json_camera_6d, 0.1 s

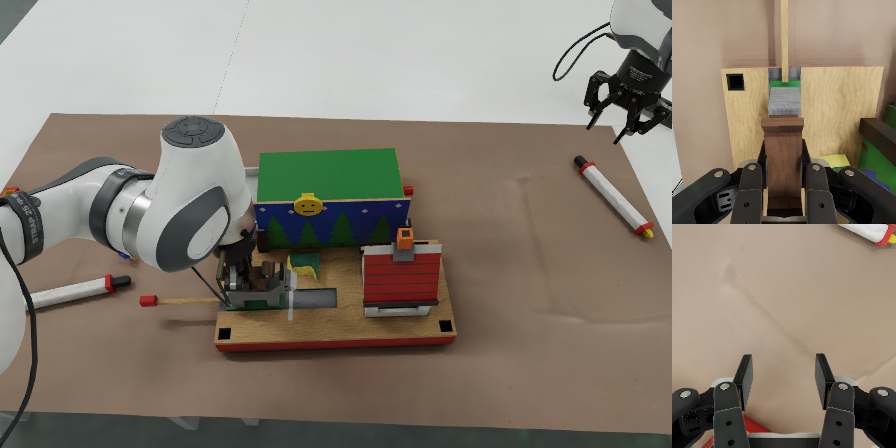R 508 -175 811, 0 58 82, 67 60 -43, 51. L -159 95 765, 0 59 81, -2 -81 59, 27. Camera 827, 0 -57 -82
{"right": {"position": [0.508, -0.175, 0.811], "rotation": [0.739, -0.551, 0.388, 0.674, 0.602, -0.428], "gripper": 0.051}, "left": {"position": [-0.159, 0.095, 0.765], "rotation": [-1.000, 0.022, -0.011, -0.024, -0.811, 0.585], "gripper": 0.027}}

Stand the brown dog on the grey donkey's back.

{"right": {"position": [0.508, -0.175, 0.811], "rotation": [0.738, -0.551, 0.388, 0.674, 0.602, -0.428], "gripper": 0.051}, "left": {"position": [-0.162, 0.095, 0.767], "rotation": [-1.000, 0.014, -0.016, -0.020, -0.816, 0.577], "gripper": 0.000}}
